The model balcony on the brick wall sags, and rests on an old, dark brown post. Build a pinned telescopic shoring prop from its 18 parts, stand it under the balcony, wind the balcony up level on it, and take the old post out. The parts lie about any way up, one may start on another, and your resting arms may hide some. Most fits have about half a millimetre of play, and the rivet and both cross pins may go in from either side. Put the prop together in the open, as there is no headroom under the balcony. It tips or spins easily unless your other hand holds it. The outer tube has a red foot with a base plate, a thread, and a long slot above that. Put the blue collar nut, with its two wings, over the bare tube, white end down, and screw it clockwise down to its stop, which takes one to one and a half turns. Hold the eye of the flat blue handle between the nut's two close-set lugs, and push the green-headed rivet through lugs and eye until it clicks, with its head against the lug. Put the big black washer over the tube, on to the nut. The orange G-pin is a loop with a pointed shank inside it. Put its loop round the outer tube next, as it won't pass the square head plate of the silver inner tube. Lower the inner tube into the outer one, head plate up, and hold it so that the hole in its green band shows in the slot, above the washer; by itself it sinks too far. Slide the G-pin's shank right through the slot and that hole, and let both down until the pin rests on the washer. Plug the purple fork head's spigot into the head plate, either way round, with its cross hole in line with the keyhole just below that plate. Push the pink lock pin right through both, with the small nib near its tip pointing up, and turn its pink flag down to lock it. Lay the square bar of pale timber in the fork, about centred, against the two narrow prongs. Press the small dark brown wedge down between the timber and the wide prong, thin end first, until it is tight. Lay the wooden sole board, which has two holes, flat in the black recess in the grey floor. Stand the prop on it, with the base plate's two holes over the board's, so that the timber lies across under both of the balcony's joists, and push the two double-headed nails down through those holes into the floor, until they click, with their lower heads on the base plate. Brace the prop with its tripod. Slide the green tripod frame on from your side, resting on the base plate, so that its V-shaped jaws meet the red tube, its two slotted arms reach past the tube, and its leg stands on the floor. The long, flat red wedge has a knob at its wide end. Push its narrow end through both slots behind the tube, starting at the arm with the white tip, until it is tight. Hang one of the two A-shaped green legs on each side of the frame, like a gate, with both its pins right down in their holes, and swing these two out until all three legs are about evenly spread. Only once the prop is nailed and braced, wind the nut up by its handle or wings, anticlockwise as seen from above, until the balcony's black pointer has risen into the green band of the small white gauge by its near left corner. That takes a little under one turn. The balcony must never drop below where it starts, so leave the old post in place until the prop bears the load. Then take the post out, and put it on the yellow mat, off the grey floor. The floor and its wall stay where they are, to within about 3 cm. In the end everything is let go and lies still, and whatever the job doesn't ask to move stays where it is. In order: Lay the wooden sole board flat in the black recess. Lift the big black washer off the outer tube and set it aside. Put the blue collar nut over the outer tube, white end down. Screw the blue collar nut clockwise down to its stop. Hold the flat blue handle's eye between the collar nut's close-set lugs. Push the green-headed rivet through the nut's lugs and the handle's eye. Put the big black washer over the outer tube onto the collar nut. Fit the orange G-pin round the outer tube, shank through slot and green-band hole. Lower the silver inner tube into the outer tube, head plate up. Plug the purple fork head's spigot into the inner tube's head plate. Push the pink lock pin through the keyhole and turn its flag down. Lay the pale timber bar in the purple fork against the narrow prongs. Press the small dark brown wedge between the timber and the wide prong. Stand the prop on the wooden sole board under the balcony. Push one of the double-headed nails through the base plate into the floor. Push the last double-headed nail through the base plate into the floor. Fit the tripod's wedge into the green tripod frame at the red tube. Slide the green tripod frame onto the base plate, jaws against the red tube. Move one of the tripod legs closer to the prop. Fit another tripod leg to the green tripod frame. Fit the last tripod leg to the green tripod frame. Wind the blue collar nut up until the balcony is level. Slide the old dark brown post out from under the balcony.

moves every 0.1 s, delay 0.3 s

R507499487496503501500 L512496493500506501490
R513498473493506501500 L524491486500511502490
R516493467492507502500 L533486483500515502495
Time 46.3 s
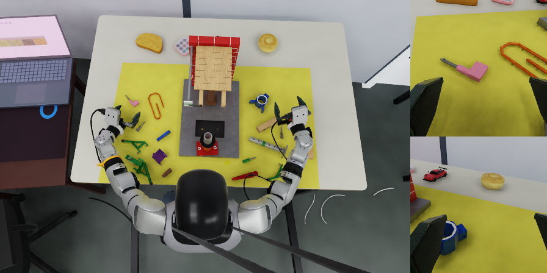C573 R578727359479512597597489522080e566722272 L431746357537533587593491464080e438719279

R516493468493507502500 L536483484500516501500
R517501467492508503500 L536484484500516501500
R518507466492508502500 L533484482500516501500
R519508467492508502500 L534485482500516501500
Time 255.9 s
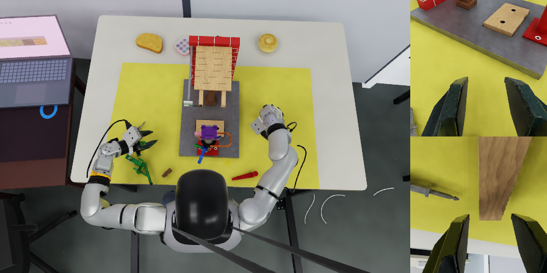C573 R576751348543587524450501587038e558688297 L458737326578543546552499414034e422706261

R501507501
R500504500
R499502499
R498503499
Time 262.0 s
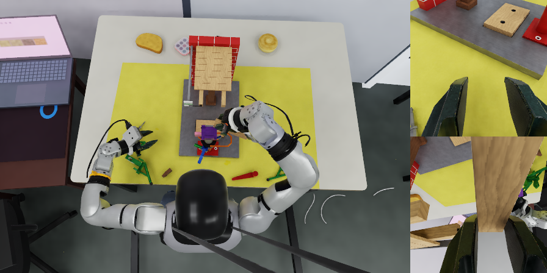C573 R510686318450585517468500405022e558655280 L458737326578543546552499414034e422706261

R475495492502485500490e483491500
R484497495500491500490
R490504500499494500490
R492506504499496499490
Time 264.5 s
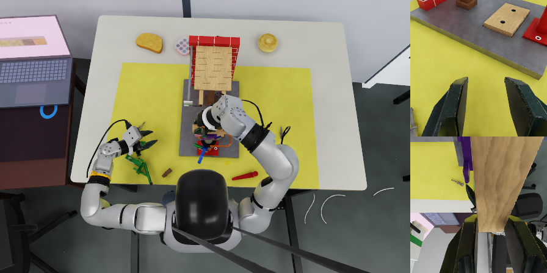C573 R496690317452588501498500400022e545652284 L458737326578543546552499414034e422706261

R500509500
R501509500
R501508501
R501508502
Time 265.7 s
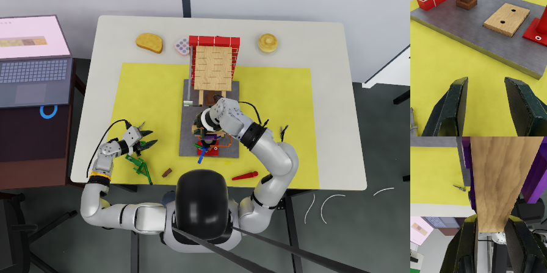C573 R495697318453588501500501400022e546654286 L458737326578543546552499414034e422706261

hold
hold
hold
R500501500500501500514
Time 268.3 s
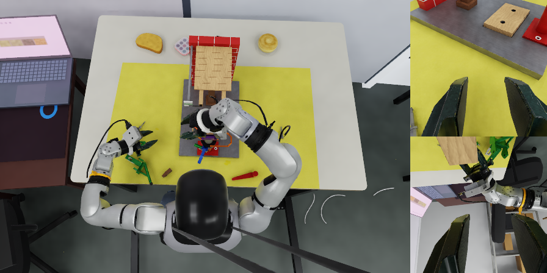C573 R486686314432573498496493400037e548654285 L458737326578543546552499414034e422706261

R467489495487511517500
R470490498486513515500
R472492500486513514500
R476495502485514512500
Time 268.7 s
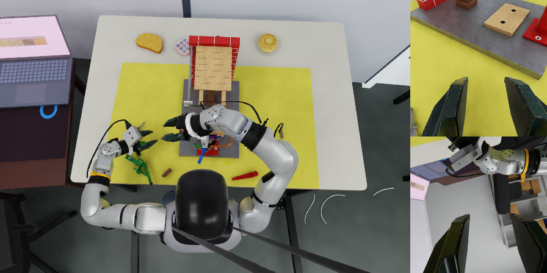C573 R472682311416553499488478403037e547656288 L458737326578543546552499414034e422706261

R478498504484515510500
R482502506483516508500
R484505507483516506500
R488509509483516504500
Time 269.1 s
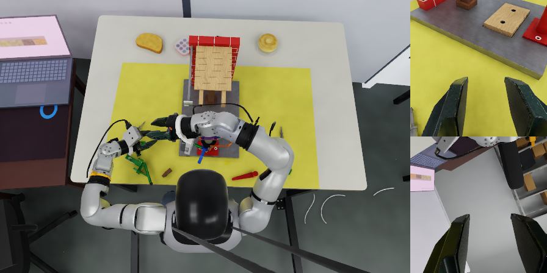C573 R463680313409540507476461411037e545659291 L458737326578543546552499414034e422706261

R490511509482516503500
R493514508482516501500
R495516506482516499500
R498519502481515497500e495508506
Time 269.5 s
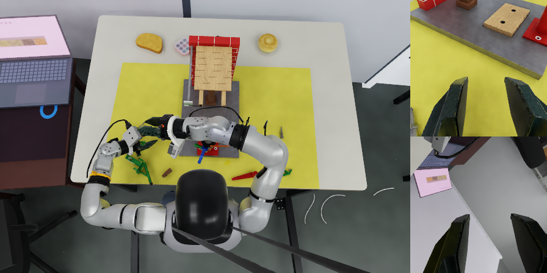C573 R458682316409537519462443427037e542660293 L458737326578543546552499414034e422706261

R500522499481515496500e495508506
R501522494481514495500
R501522491482513494500
R503524489481513493500
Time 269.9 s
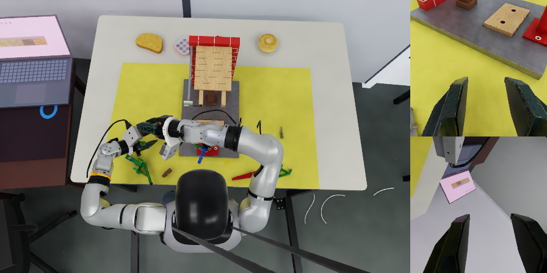C573 R457688320415544529448431450037e540662295 L458737326578543546552499414034e422706261

R505525488481513492500
R506526486482512491500
R507526485482512491500
R507527484482511490500
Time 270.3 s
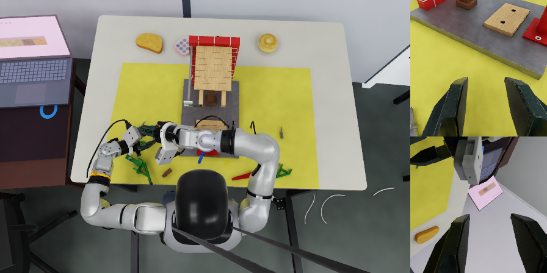C573 R458695318424557533435428476037e538663296 L458737326578543546552499414034e422706261

R508527483482511490500
R508526483482511490500
R508526483481512490500
R508527483481512490500
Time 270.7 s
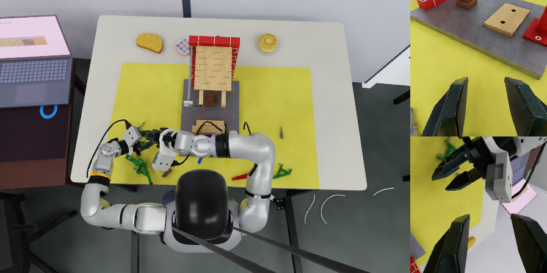C573 R461705314437571530426433502037e535664296 L458737326578543546552499414034e422706261

R509527484481512490500
R509526485482512490500
R509526484482512490500
R509525485482512490500e490515506
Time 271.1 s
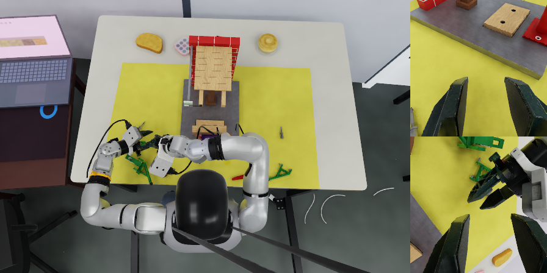C573 R464714309451584522420446527037e531665297 L458737326578543546552499414034e422706261

R509525485481512491500e491517506
R508525485482512491500
R508525484482512490500
R508528484482511490500
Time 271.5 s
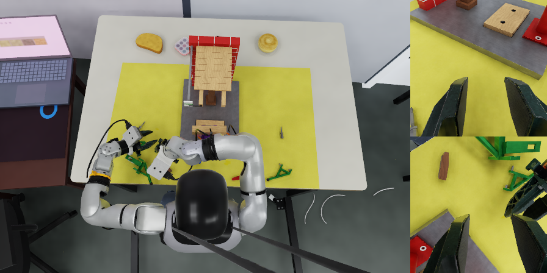C573 R467724305465593509420465549037e527669298 L458737326578543546552499414034e422706261

R509528486483511490500
R507519490488507493500
R505516494493504495500
R503516496495502497500
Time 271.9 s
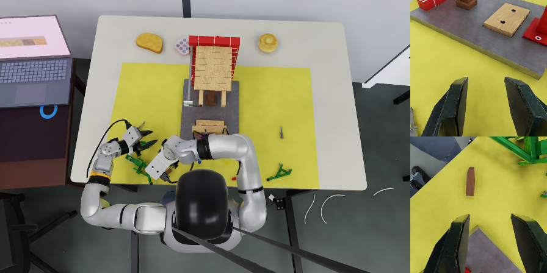C573 R470733300476597493426486566037e524675299 L458737326578543546552499414034e422706261

R502518496496501497500
R502514497497500498500
R501512496
R501510496498499499500
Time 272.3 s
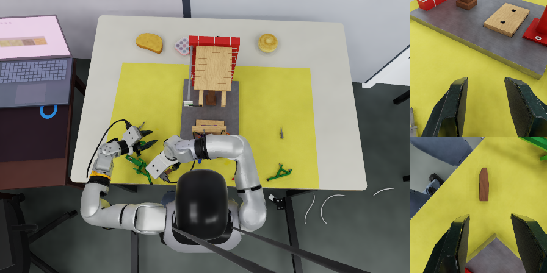C573 R472739299481597486431497572037e522679300 L458737326578543546552499414034e422706261

R500509497498499499500
R500509497
R501509497498499499500
R501507496
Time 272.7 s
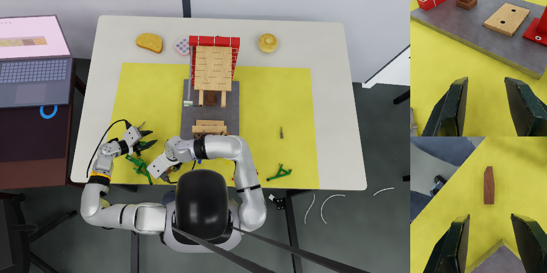C573 R472743298482597483432500573037e521682300 L458737326578543546552499414034e422706261

R500504497
R499502496
R499501496
R500501496
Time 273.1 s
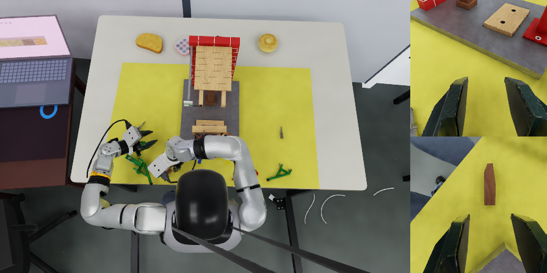C573 R472745299483597482433502574037e521684300 L458737326578543546552499414034e422706261

R500501496
R500501496
R500500497
R500500498
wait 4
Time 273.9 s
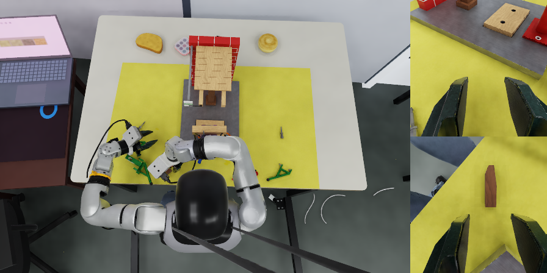C573 R472746298483597482432502573037e521684300 L458737326578543546552499414034e422706261

R498507498500501501487
R496512497500501501487
R495514498500501501492
R496512501
R497509504501502502500
R498508503
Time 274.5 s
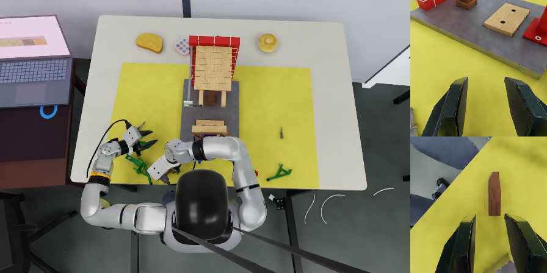C573 R471748296482596480431502573026e520686300 L458737326578543546552499414034e422706261

R498507502
R498508501
R498508501
R499506502
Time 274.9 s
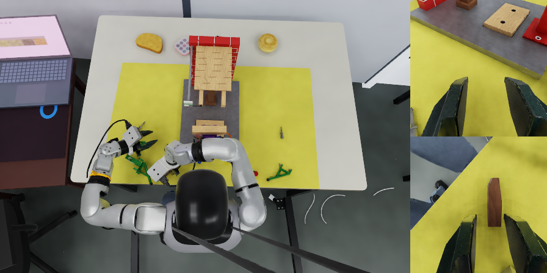C573 R470752296481596480432502573025e519689300 L458737326578543546552499414034e422706261

R500503503
R500501502
R500501502
hold
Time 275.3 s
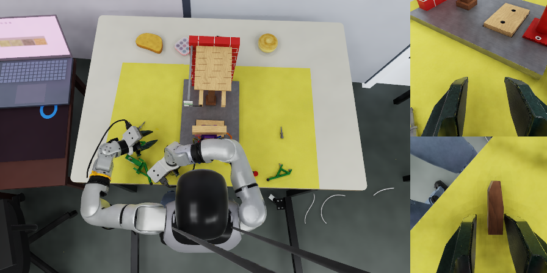C573 R470754295481596480432501573025e519690300 L458737326578543546552499414034e422706261

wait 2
R500500501501500500475
R500500500501500500475
R500500500500500500489
R500500500500500500489
R500500500500500500489
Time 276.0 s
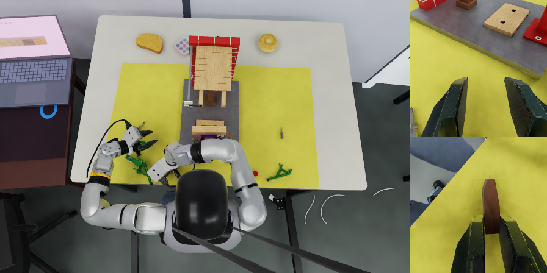C573 R470754296480596481432501574012e519690300 L458737326578543546552499414034e422706261

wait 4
R500487500
R501473500
R502457500504495502490
R505449500507492503490
R507444500511488505490
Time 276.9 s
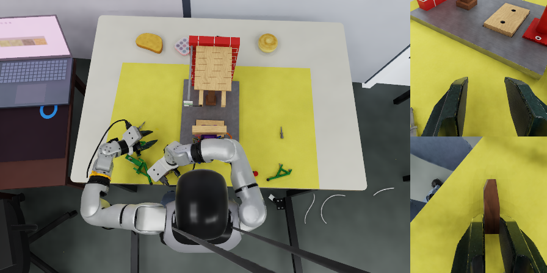C573 R470752297481597483432499574011e519688300 L458737326578543546552499414034e422706261

R508441500512486505490
R509446500513484506490
R509452500513483506490
R509460502514483506490
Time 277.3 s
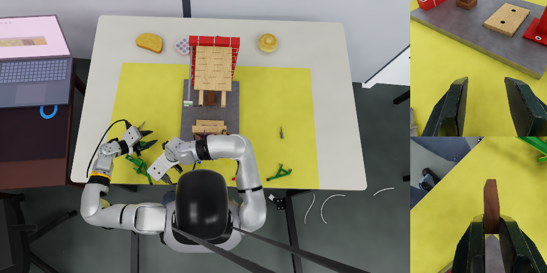C573 R472734299479597492425489566011e524675299 L458737326578543546552499414034e422706261

R508465503515483506490
R508469503515483506490
R508471504515484506490
R508473504516484506490e525497495
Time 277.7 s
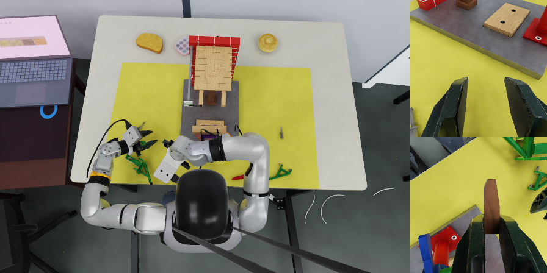C573 R476718300473596504416474548011e533665296 L458737326578543546552499414034e422706261

R509475505516484506490e525500495
R508476505516483506490
R509476505516483506490
R509478505516483505490
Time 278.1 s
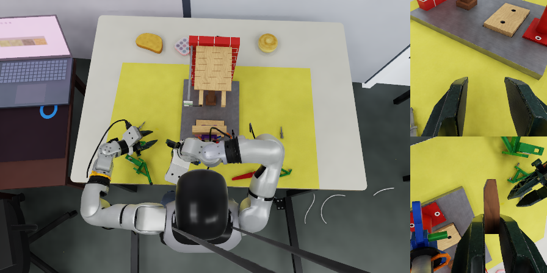C573 R479709301465593513412463528011e541661294 L458737326578543546552499414034e422706261

R509479505516484506490
R508480505516484506490
R508480505516484506490
R508480504516483506490
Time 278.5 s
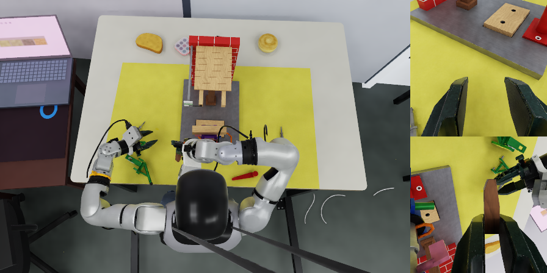C573 R483700303454585524412452499011e551662291 L458737326578543546552499414034e422706261

R509480504516484506490
R509478506516484506490
R509478506516484506490
R509478506516484506490
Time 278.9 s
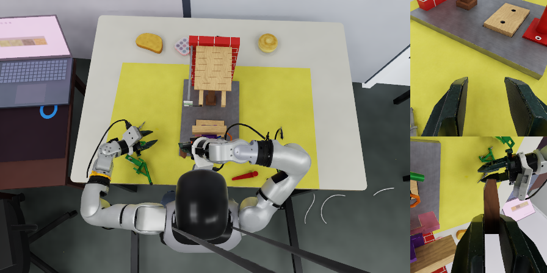C573 R487694305442577529418449473011e559664288 L458737326578543546552499414034e422706261

R510478506516485506490
R510478506516485506490
R511479506516485506490
R511480506516485506490
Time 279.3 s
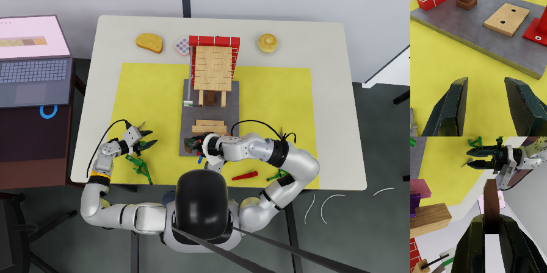C573 R490687306431566530430451448011e564666285 L458737326578543546552499414034e422706261

R512481506516485506490
R512482506516485507490
R512483507516485507490
R512485507516485506490e503516507
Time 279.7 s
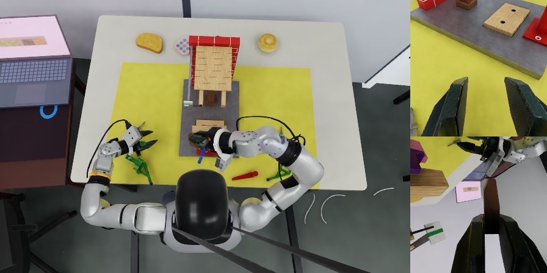C573 R493681308421555527446459427011e567669283 L458737326578543546552499414034e422706261

R512486507517486506490e501518509
R512489505517486507490
R513491505518486507490
R512501505518486506490
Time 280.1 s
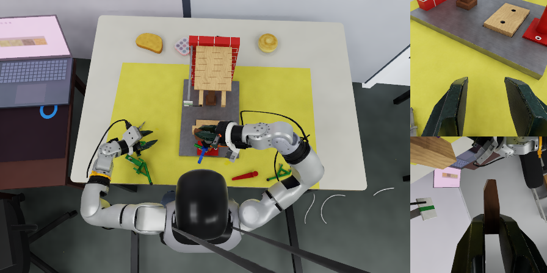C573 R497677310413545520465469412011e569674284 L458737326578543546552499414034e422706261

R510508504516488505490
R507508503514490504490
R505505501512492504490
R504504501510494503490
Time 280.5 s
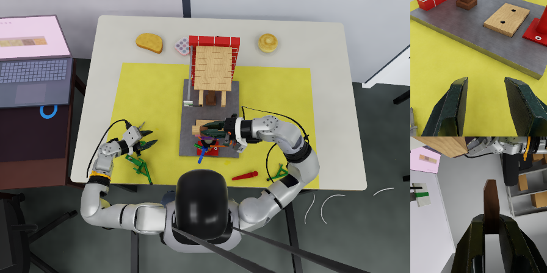C573 R501678312407535510483483403011e570682285 L458737326578543546552499414034e422706261

R503505500507495502490
R503504500507495502490
R504505501506495502490
R503504501506496502490
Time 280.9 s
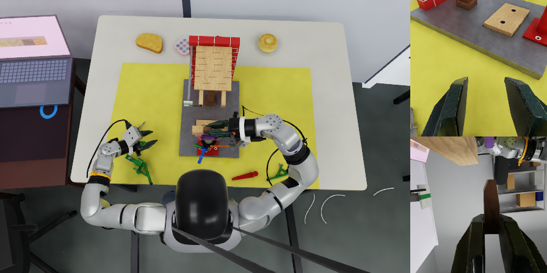C573 R503681313405530505493493401011e572687284 L458737326578543546552499414034e422706261

R503503500505496502490e504499494
R501501500503497502490e504497494
hold
R499499499
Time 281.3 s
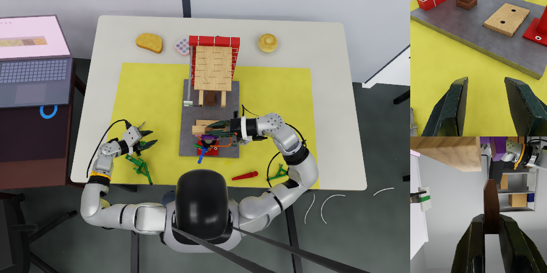C573 R504684313404528502498499400011e573689283 L458737326578543546552499414034e422706261

R501498499
R501497499
R501498500
hold
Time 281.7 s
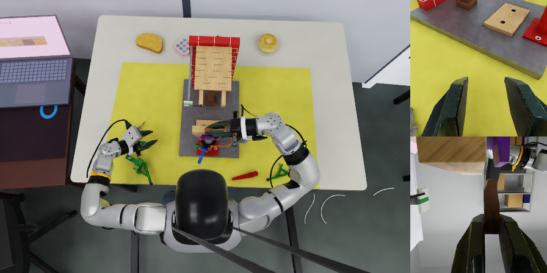C573 R504685313404527500500502400011e574689282 L458737326578543546552499414034e422706261

hold
hold
hold
R501502501500501501490
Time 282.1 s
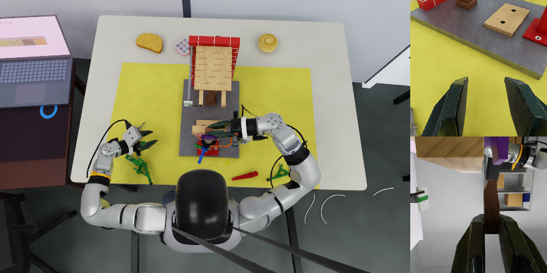C573 R504684313404527500500501400011e574689282 L458737326578543546552499414034e422706261

R502504502499501502490
R502504502
hold
hold
hold
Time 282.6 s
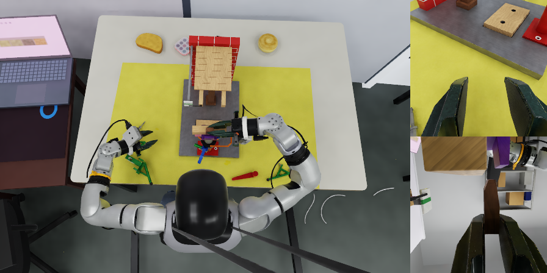C573 R505685314403525501499500400011e574689282 L458737326578543546552499414034e422706261

hold
R500505500
R500509500
R500512500
R499512500
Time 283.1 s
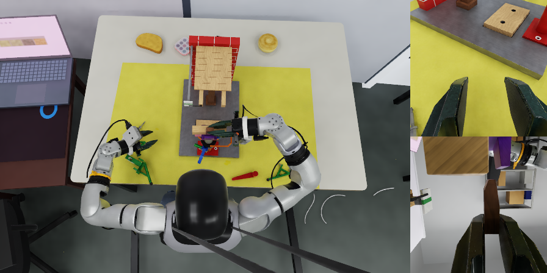C573 R505685314403525501499500400011e574690281 L458737326578543546552499414034e422706261

R499507499e502496496
R499507499e502495496
R499509500
R498509500
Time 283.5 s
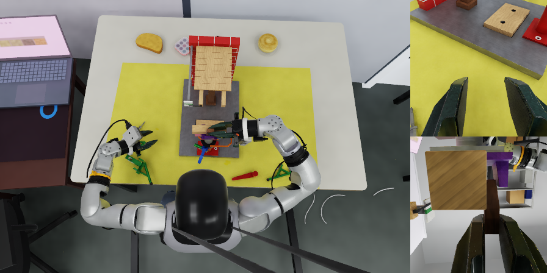C573 R506689314403524501499500400011e575691280 L458737326578543546552499414034e422706261

R499509500
R499511500
R499514500
R500513501497501498490e501496497
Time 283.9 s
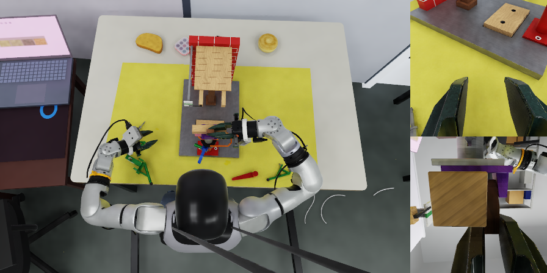C573 R505690314403523501500501400011e575691279 L458737326578543546552499414034e422706261

R500513501497501497490e501495498
R500513501495501497490
R500513501495501497490
R501513501495502497490
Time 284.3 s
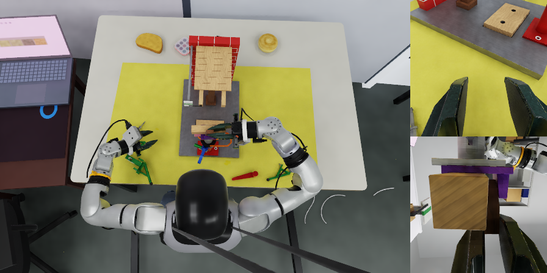C573 R505690314402521500501504400011e576691279 L458737326578543546552499414034e422706261

R501513501495502497490
R501513501495502497490
R500513501496501496490
R501513501496501496490
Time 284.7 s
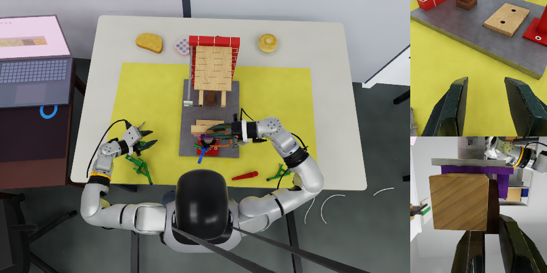C573 R505690314402520500501504400011e576690278 L458737326578543546552499414034e422706261

R501513501496501496490
R501513501496501496490
R501513501496501496490
R501513501496501496490
R500513502494502495490
R500514502493501494490
R500514502492501493490
R500515501491501493490
R501515501492501494490
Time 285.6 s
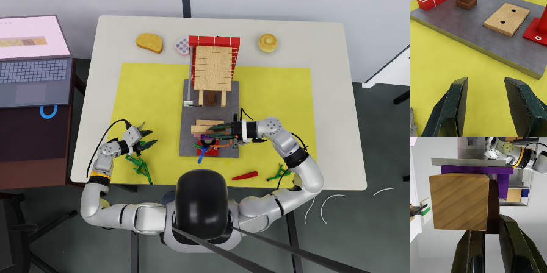C573 R505690314402521500501504400011e576690279 L458737326578543546552499414034e422706261

R501515501493501495490
R501514500494501496490
R500514500495501496490
R500514500495501496490
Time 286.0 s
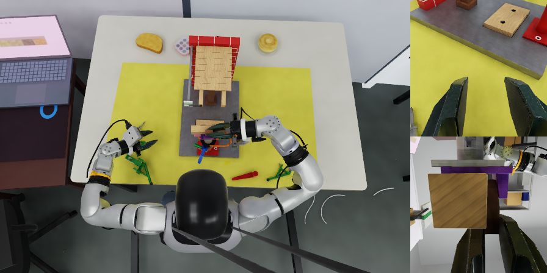C573 R505690314403525499501501400011e575689280 L458737326578543546552499414034e422706261

R501514501495502497490
R501514501495502497490
R501513501495502496490
R501514501495501496490
R501514501495501496490
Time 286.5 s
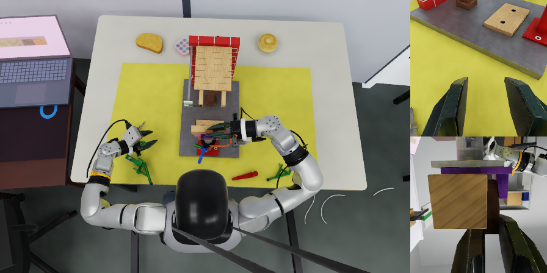C573 R505690314403525499501501400011e575689280 L458737326578543546552499414034e422706261

R501513501495501496490
R501514501495501496490
R501514500495501496490
R501508500497501498490
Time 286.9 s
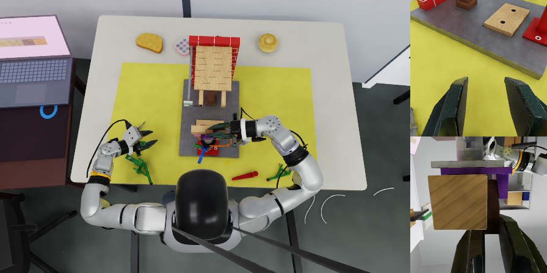C573 R505691314403525499501500400011e575689280 L458737326578543546552499414034e422706261

R501502500500500500490
R501502501499500500514
R501503501499501499509
R500503501499501499506
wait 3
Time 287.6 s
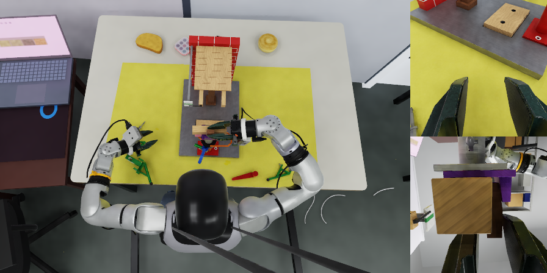C573 R505691314403526500500500400020e575689280 L458737326578543546552499414034e422706261

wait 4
R502499498499499500524
R505498497500499500524
R512495498500500500513
R518493500
